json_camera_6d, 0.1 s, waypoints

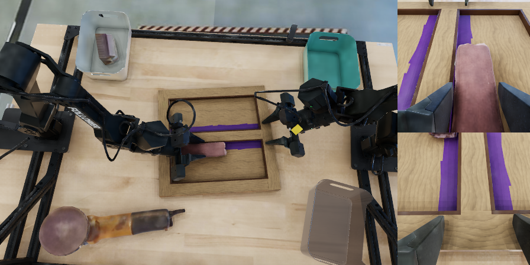R 199 0 817, -72 29 63, -6 -93 36, 57. L 6 45 793, 87 13 49, 7 93 -36, 38. Camera 795, 1 -36 -93
{"right": {"position": [0.199, 0.000, 0.817], "rotation": [-0.690, -0.221, -0.689, -0.061, -0.931, 0.361], "gripper": 0.057}, "left": {"position": [0.006, 0.045, 0.793], "rotation": [0.497, -0.346, -0.796, 0.068, 0.930, -0.362], "gripper": 0.038}}

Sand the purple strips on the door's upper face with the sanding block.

{"right": {"position": [0.199, 0.000, 0.817], "rotation": [-0.694, -0.221, -0.685, -0.061, -0.930, 0.363], "gripper": 0.056}, "left": {"position": [0.029, 0.043, 0.794], "rotation": [0.497, -0.343, -0.797, 0.064, 0.930, -0.361], "gripper": 0.000}}
